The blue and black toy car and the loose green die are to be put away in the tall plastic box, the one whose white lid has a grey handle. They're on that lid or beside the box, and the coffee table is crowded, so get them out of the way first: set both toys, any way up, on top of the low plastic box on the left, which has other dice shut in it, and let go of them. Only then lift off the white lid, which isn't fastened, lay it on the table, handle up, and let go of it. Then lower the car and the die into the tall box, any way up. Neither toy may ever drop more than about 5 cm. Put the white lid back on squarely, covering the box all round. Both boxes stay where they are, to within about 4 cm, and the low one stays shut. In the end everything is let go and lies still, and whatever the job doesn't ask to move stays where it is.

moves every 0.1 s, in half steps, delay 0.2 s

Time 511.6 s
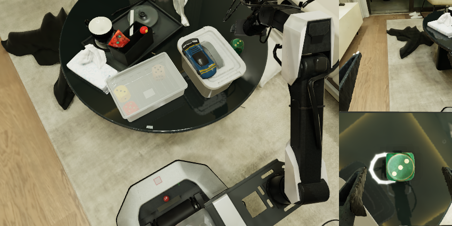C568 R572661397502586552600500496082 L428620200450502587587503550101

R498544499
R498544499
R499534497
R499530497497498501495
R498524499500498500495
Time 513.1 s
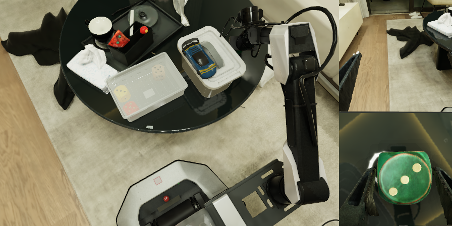C568 R572680397502586551600500496054 L428620200450502587587503550101

R497498501500498500460
R498498499500500500460
R498500499500500500460
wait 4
R502466504
R506434506503500499490
R512396512509498501490
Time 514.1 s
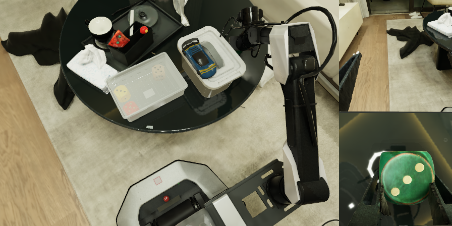C568 R572680396502587550600500497041 L428620200450502587587503550101

R516366521515498502490
R507354516517496503490
R489356507517494503490
R459372495513490501490
R434386487511488502490
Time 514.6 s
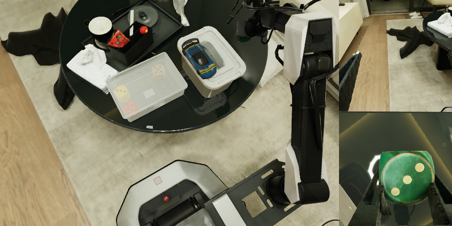C568 R574658397500584554600501499041 L428620200450502587587503550101

R421416481509486501490
R425438481508488502490
R456466488503494502490
R457474486503494502490
R445472484504492500490
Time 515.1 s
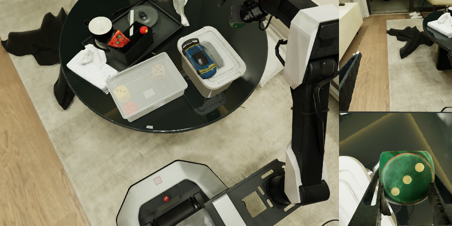C568 R560639394494581558600502508041 L428620200450502587587503550101

R426470475504490500490
R418472473503488502490
R424478472502488501490
R427482474502490501490
R426486473502490501490
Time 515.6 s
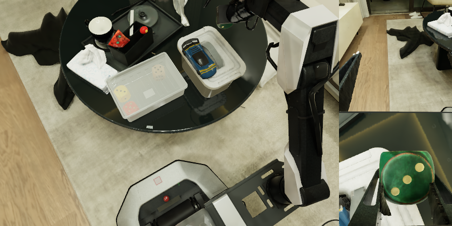C568 R546635389489580559599502515041 L428620200450502587587503550101

R425488470502490501490
R427490466501490503490
R426492464501490503490
R429490463502490501490
R428490460502488501490
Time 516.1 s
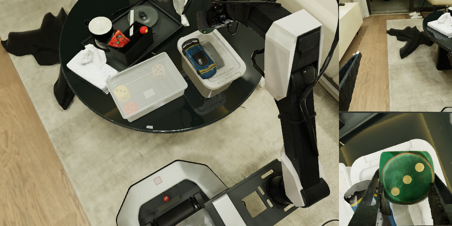C568 R529633382484580557597503523041 L428620200450502587587503550101

R429492458502488501490
R432492458502490501490
R433490456501490503490
R434490454501490503490
R435490453500490500490
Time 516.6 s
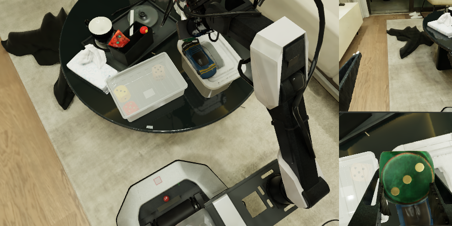C568 R513633373479580556595503531041 L428620200450502587587503550101

R436490451500490500490
R434494450502488501490
R438500447502488501490
R441504447499490502490
R442500445499490502490
